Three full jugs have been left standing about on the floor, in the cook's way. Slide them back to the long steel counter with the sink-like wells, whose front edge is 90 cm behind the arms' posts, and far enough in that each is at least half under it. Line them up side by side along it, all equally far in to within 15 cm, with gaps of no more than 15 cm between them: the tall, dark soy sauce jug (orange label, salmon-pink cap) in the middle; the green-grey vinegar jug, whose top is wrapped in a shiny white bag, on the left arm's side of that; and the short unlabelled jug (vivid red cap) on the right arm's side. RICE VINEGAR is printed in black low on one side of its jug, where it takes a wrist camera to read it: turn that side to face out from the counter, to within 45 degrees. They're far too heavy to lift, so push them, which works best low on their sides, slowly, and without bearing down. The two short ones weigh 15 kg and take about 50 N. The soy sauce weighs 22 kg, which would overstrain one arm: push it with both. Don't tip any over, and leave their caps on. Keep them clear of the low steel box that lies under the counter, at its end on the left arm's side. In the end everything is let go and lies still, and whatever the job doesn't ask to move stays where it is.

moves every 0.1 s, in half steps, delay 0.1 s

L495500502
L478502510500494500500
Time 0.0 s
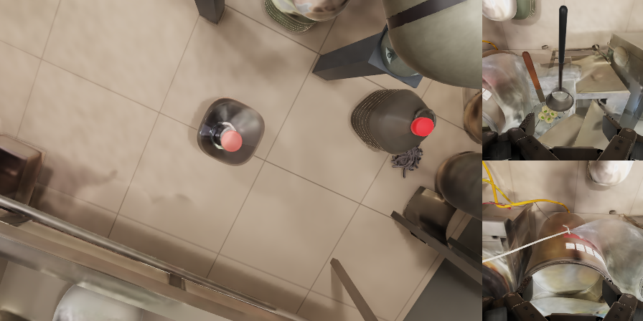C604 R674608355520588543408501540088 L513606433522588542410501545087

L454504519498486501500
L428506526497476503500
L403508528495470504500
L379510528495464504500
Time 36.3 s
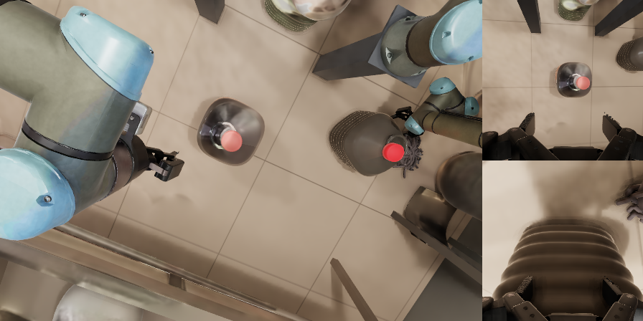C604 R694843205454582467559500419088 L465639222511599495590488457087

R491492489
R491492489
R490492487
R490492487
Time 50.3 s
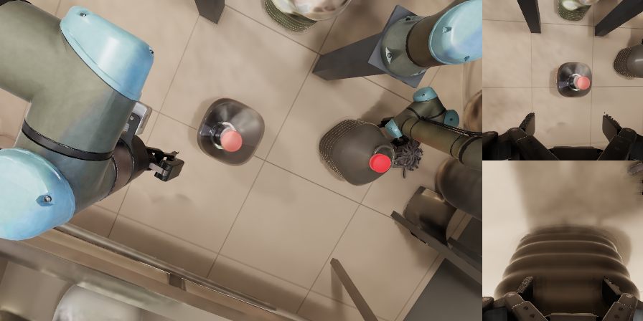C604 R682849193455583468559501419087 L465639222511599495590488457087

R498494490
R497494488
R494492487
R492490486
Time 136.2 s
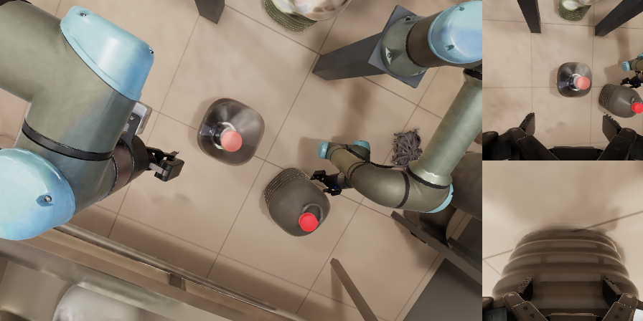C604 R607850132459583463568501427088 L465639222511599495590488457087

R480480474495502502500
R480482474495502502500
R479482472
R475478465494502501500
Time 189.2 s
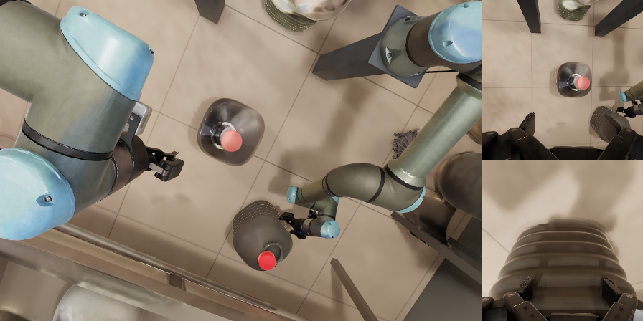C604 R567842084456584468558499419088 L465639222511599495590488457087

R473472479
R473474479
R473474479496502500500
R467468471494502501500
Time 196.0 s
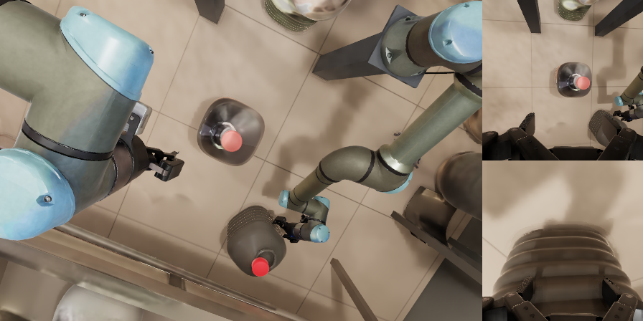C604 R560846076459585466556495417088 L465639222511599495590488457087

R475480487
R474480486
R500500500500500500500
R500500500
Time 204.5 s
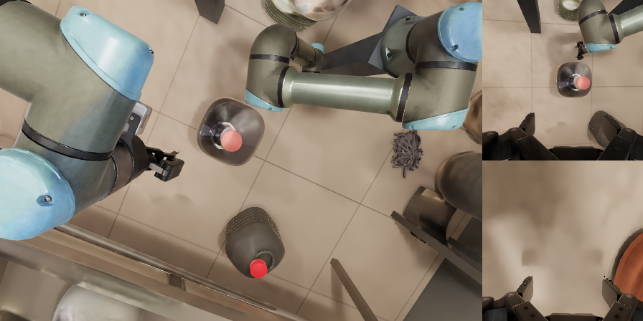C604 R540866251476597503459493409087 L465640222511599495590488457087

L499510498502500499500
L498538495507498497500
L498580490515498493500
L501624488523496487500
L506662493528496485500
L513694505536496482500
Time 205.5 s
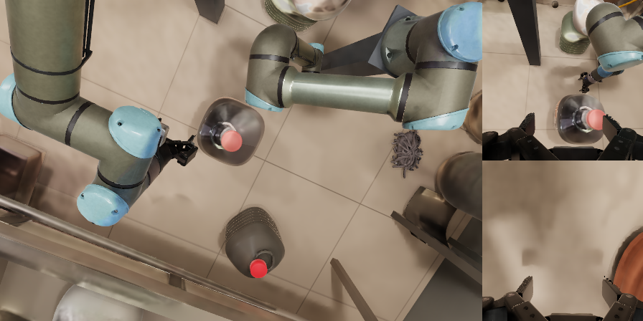C604 R539865251476597503459493409087 L469696225527591531590488457087

L574738625552492474500
L583722649553492476500
L590698670551492477500
L593672682549492478500
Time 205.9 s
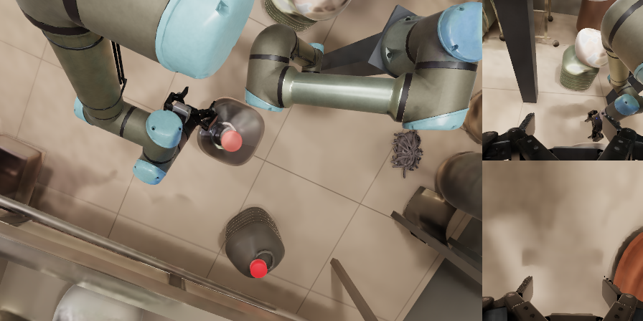C604 R539865251476597503459493409087 L485743253539568563590488458087

L592640689547492479500
L586610685544494480500
L580582677540494482500
L569558658535494484500
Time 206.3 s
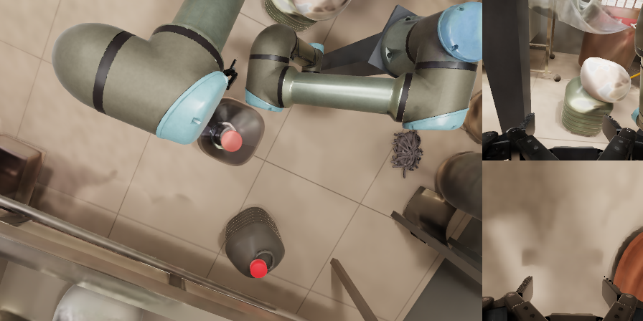C604 R539865251476597503459493409087 L501766286543542580590488458087

L557538632529494487500
L542522597522496490500
L525512561513498494500
L511504528
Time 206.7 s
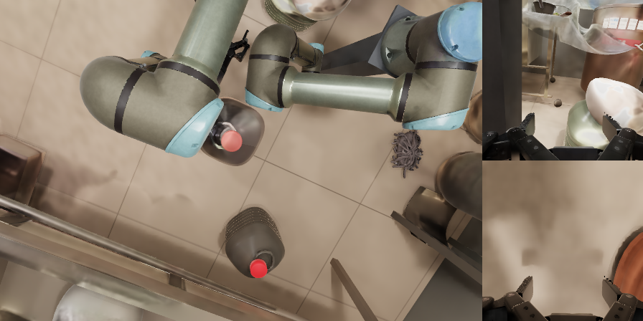C604 R539865251476597503459493409087 L509771305543527586590488458087

L503502507
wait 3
L501504502
L503514497495500498500
L503532492489500496500
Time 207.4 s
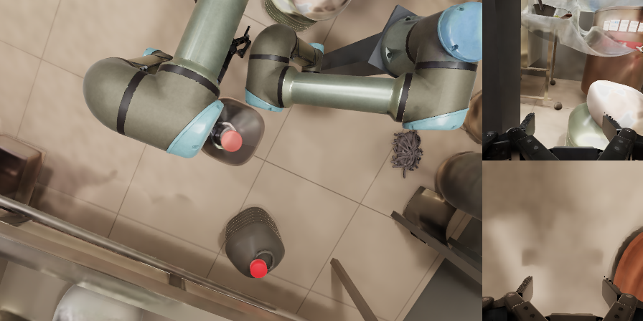C604 R539865251476597503459493409087 L510771307543526586590488459087

L504550485481500493500
L506566480476498491500
L508580474468498488500
L508590470463496486500
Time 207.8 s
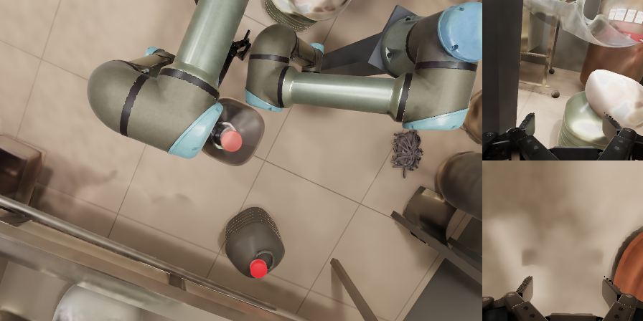C604 R539865251476597503459493409087 L511783303544536582590477462087

L509600465458494486500
L509606456454492486500
L510610454451490485500
L510608449446486483500
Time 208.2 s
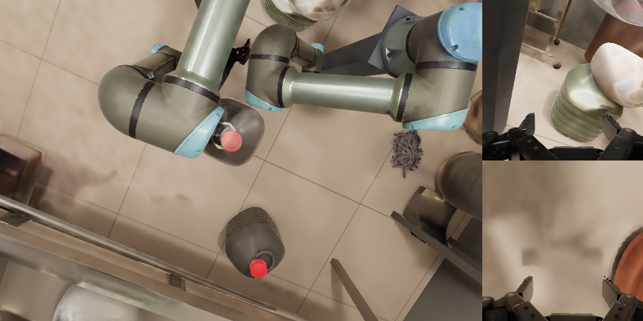C604 R539865251476597503459493409087 L512802296545554571588460475087

L511608447444484483500
L511604442442480484500
L511600442441478485500
L510592440439474486500
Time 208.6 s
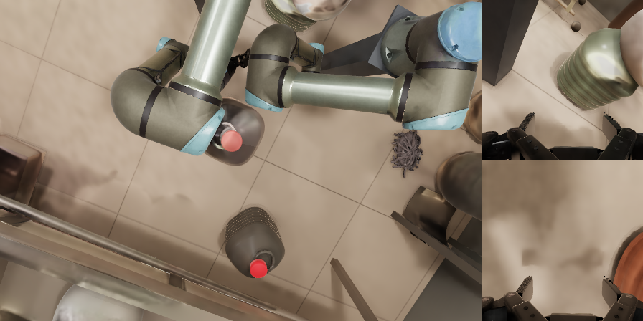C604 R539865251476597503459493409087 L514819287544571555585447499087

L513584441440474488500
L513574441440472490500
L515562445439470492500
L514552448440468494500
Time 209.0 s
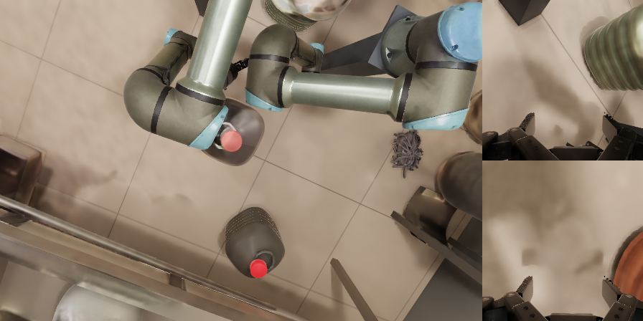C604 R539865251476597503459493409087 L516836274542586528577449539087

L515542451441466496500
L515532456445466499500
L516522462447468500500
L516514467452470502500
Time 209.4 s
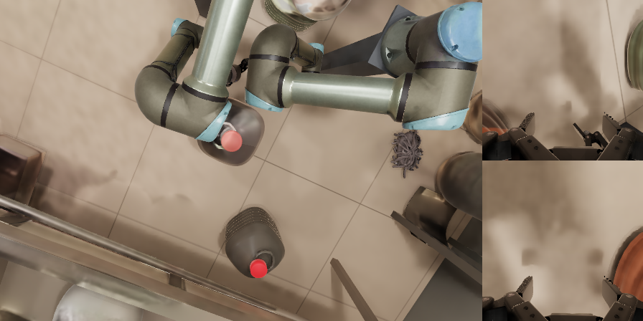C604 R539865251476597503459493409087 L519842266540592505564468570087

L516508473455472503500
L513502476460474505500
L514498483465478505500
L513496485471480504500
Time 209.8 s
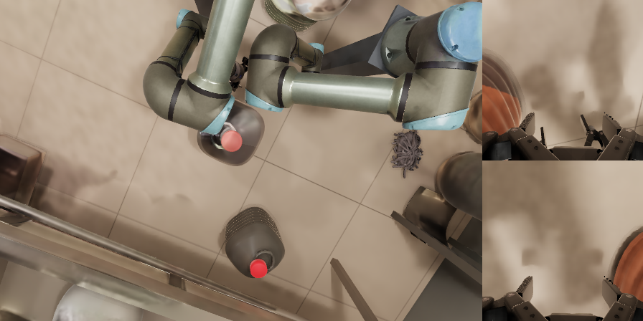C604 R539865251476597503459493409087 L522843262539591489553488584087

L511496491475484503500
L508496494481488502500
L504498498490494502500
L501498497
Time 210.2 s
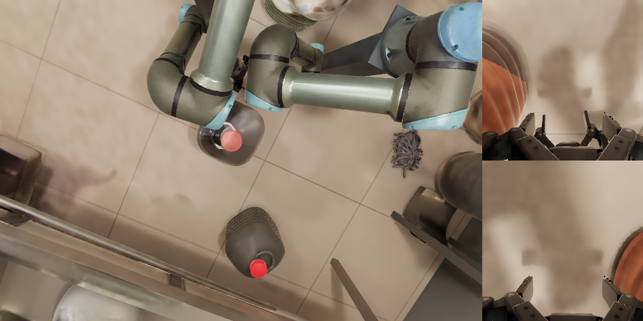C604 R539865251476597503459493409087 L524842260539590478545502589087

hold
hold
hold
hold
hold
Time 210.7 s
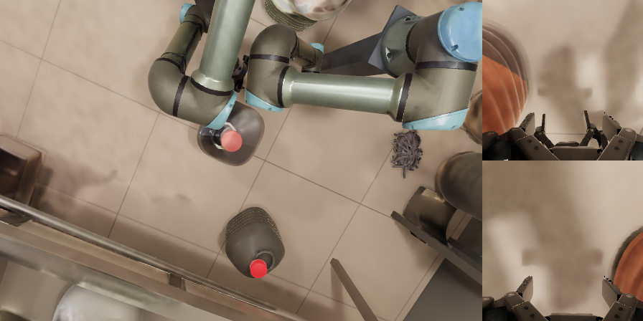C604 R539865251476597503459493409087 L524842260538590479544503590087

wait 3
R499500492 L497500493
R494500483500502500500 L493500484497500499500
R492500477 L489500476
R490500478 L488500474
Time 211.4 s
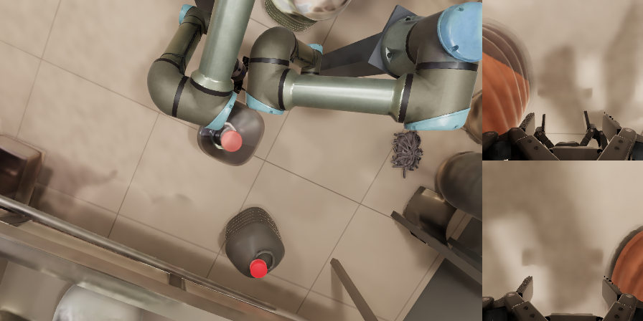C604 R539865249476597503458493409087 L523842258539590478544503590087

R490496483 L490498478
R489494485 L490496483
R490492492 L492496488
R493494494 L491496491
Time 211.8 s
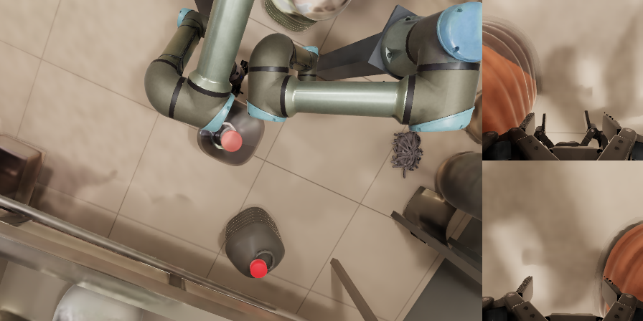C604 R537865246476597503458493409087 L521842255539590478544503590087

R496494495 L494496492
R497496493 L494496492
R497494493 L497496493
R497494493 L497496493
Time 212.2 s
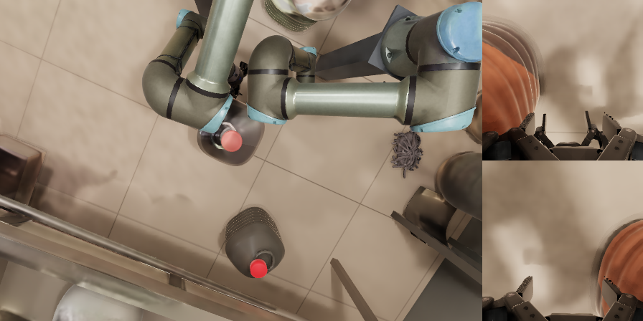C604 R535864245476597503458493409087 L520841253539590478544503590087

R498494495 L496496491
R499494494 L496496491
R499494494 L496496491
R499492492 L495494489
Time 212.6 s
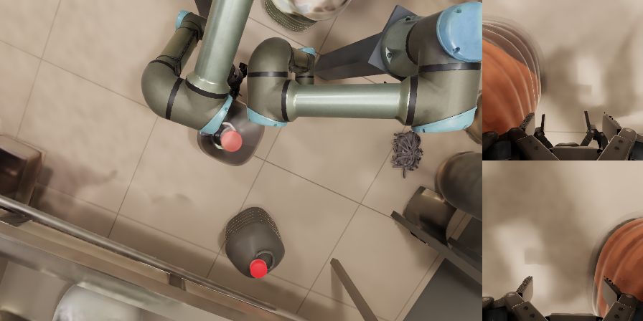C604 R535862244476597503458493409087 L520841253539590478544503590087

R497494493497500499500 L493494485
R495492489 L493494484
R492492488 L491494480
R490490487 L490492478
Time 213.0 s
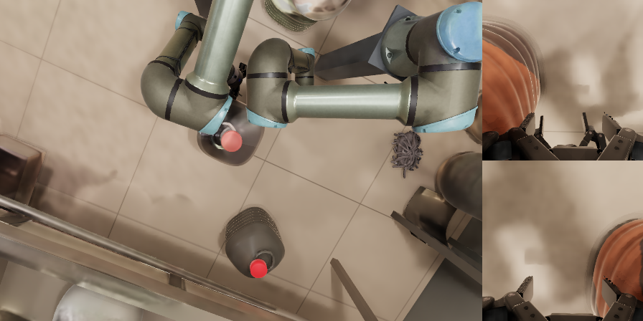C604 R535862243477597503458493409087 L520840252539590479544502590086

R490490487 L490492478
R490490487 L490492478
R489490490 L490492478
R489490490 L490492478
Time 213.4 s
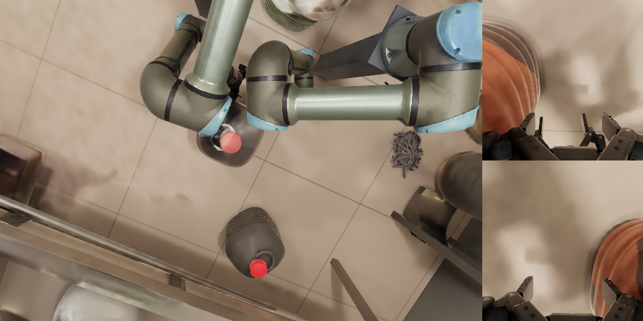C604 R535861241477597503458493409087 L519840251539590479544502590086

R489488490 L490492478
R488488488 L489492476
R488490488 L487492477
R488490488 L487492477
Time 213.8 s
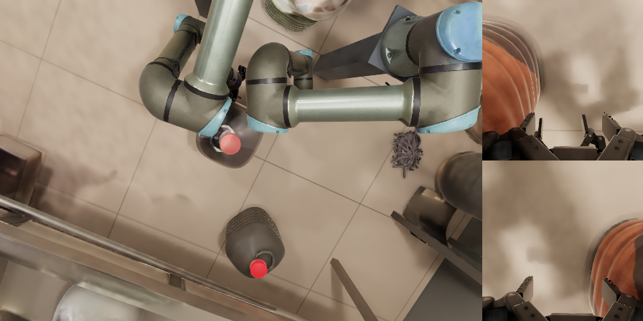C604 R534859240477597503458493409087 L518839250539590479544502590086

R486490489 L489492476
R485488487 L488490474
R486488489 L487490477495502502500
R482486484 L487490475
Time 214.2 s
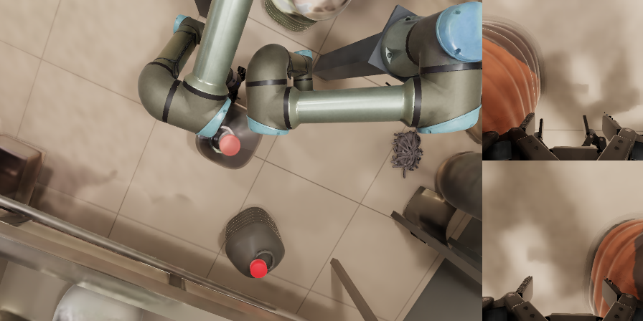C604 R534858239477597503458493409087 L518838249539590480544501590086

R485486482 L488490473495502502500
R480484480 L488492473
R482482475496500502500 L486490469
R482486484 L488490479
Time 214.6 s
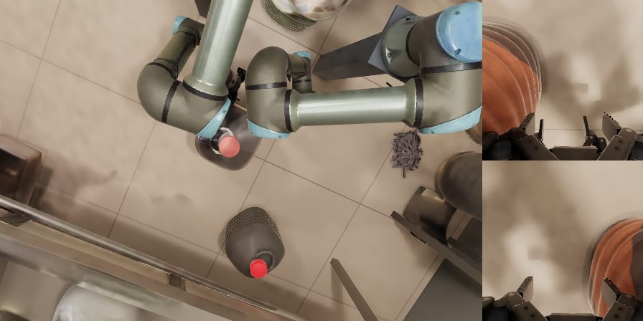C604 R533858239477597503458493410087 L517838248538590478545502589087

R484482474 L487490477
R484488485 L487490475
R487484475 L485490472
R486490484 L489492481
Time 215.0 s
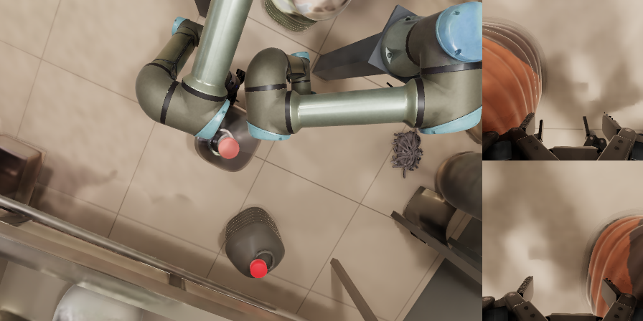C604 R532856237477597502458492410087 L517837247538590478545502589087

R490490483 L489492476
R488494488 L494494492
R489496481 L497496493
R495498498 L498500496
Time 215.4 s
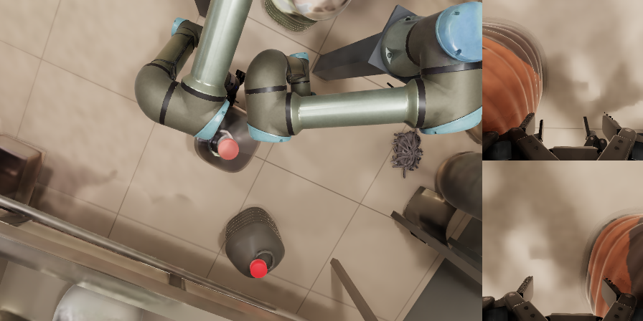C604 R531855236477597502458492410087 L516836245538590478545503589087

R500500500500500500500 L500500500
R500500500
L501500502
hold
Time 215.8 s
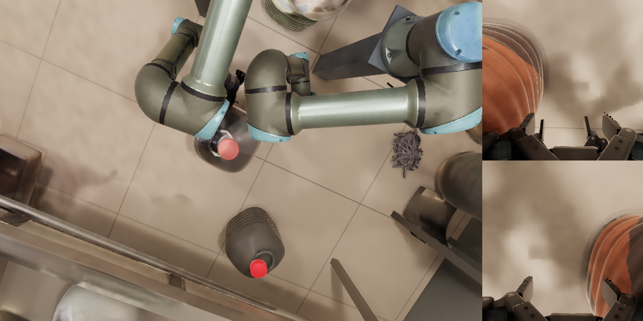C604 R531855236477597502458492410087 L516836245538590477545504589087

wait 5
R503512503 L502508504502502499500
R508524507498502501500 L505518506
R509534511 L507526510502504499500
R512536512497504499500 L509528509
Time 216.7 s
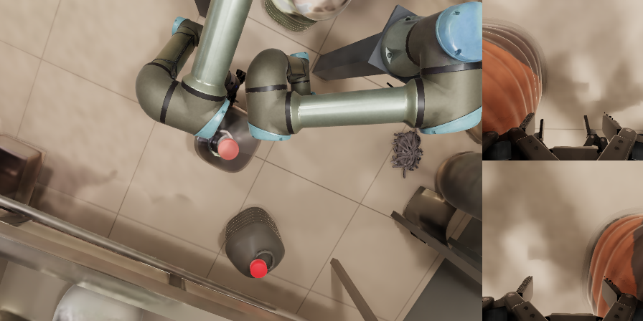C604 R532857236476597502458492410087 L516838246538590477546503589087

R509530509 L508524507
R510532507 L505524506
R507534506 L504526505
R509538505 L502530504
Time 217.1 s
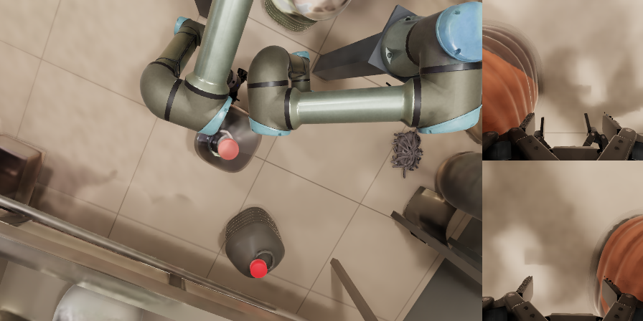C604 R532863238476597502456491410087 L517842247538590477547503588087

R509538505 L503532501
R507528501 L501522502
R500514491 L496510491
R494502481 L490502483
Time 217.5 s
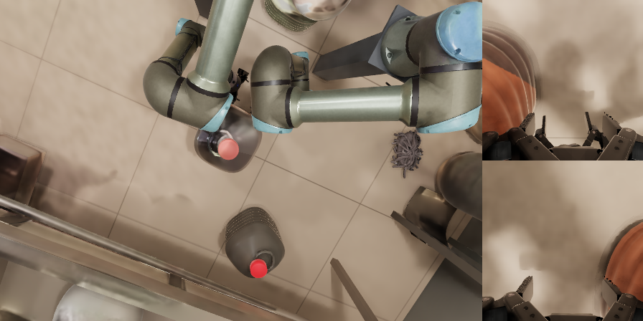C604 R533869238476597502456491410087 L518847247538590477547503588087

R489496481 L487496477
R486490484 L488492479
R489490490 L493490484
R490488487 L491492480
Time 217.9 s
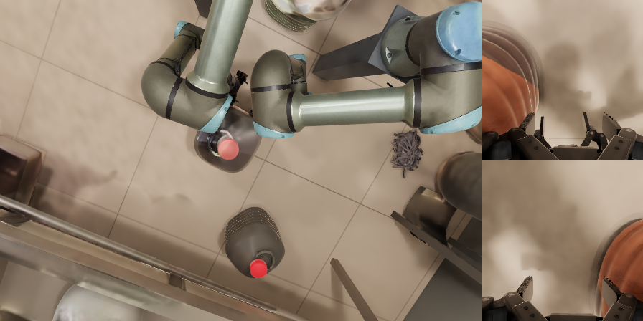C604 R532868236477597502456492411087 L517847245538590478547502588087

R486488484 L489490476
R484486483 L489490476496502502500
R481484482 L488488474
R485482476 L487488471
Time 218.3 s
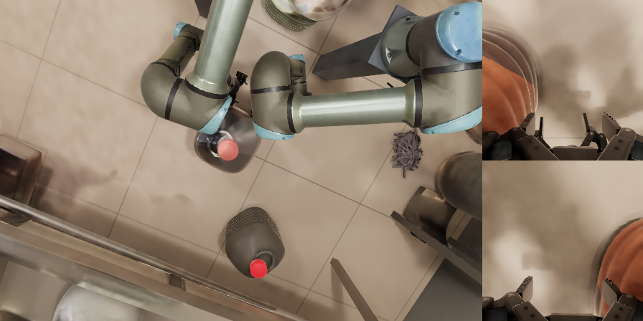C604 R532867235478597502456492411087 L516846244538590478547501588086

R479480477 L488488473
R482476469 L486488469
R500500500500500500500 L500500500500500500500
R500500500 L500500500
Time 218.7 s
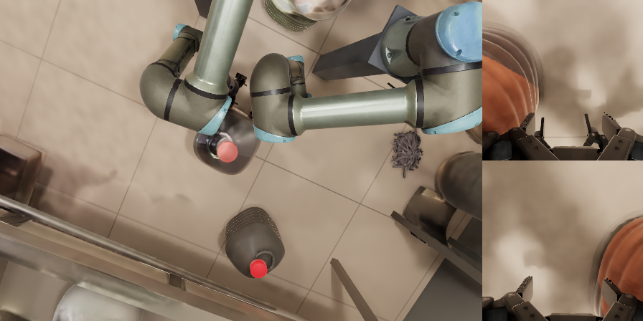C604 R531866233478597503456492411088 L515846243538590478547501588086

R500512511 L502502504
R502510505
R507508506
R500494496499500503500 L493494494
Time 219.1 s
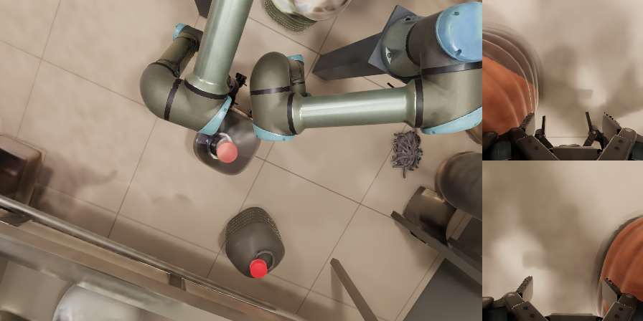C604 R531867235478597503456492411087 L516846243538590478547502588087

R495488489497498503500 L488492488496498502500
R494488487 L487490486
R492490488 L491492484
R496492491 L491490480
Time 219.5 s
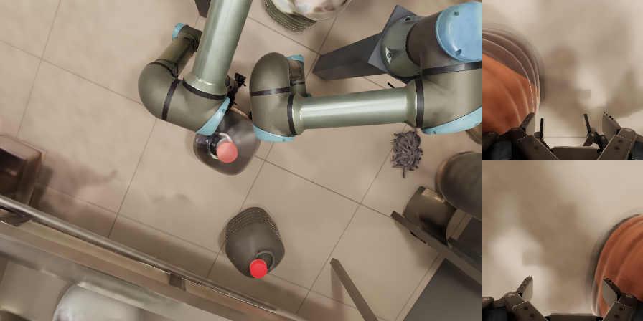C604 R530865233476597501457491410087 L515845243538590478546502589087

R494488487 L489490476
R491488484 L488490474
R488486483 L488488473
R486486484 L487488471
